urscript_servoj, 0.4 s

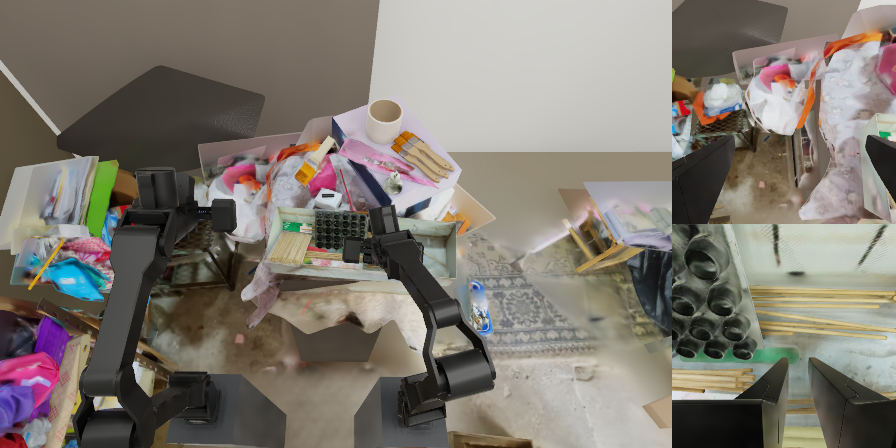R joints 13 89 53 -25 5 15, 357 -158 -7, 49 3 -87, -4 -100 -6, 13. L joints 0 71 73 -45 0 1, 352 236 190, 73 1 -68, 1 -100 -1, 86. Camera -82 -47 864, 51 0 -86, 2 -100 1
servoj([0.2336, 1.5524, 0.9166, -0.4276, 0.0837, 0.2701]) # right
rq_move(217) # right
servoj([0.0085, 1.2411, 1.2754, -0.7859, -0.0017, 0.0109]) # left
rq_move(0) # left

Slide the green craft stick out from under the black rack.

servoj([0.2448, 1.5731, 0.9198, -0.4071, 0.0871, 0.2801]) # right
rq_move(255) # right
